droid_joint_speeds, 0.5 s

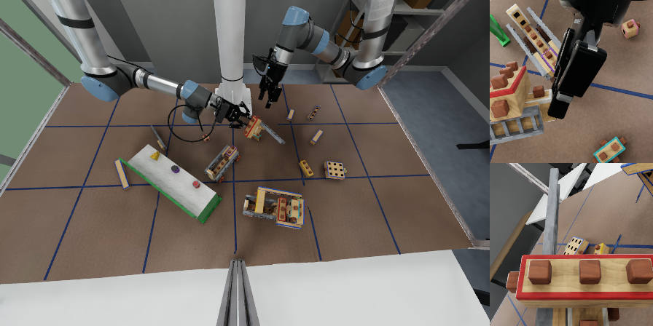R joints 21 -56 90 -17 96 67, 373 85 226, 24 87 -43, 46 -49 -74, 31. L joints -19 -110 -140 -83 -87 -2, 308 148 287, 31 -25 -92, -93 -27 -24, 78. Camera 857 1 809, -41 7 -91, 6 100 5

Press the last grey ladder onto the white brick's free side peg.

[-0.12, -0.04, 0.11, -0.09, -0.52, 0.13, 1.00, -0.21, -0.09, 0.11, -0.03, -0.36, -0.32, 0.10]
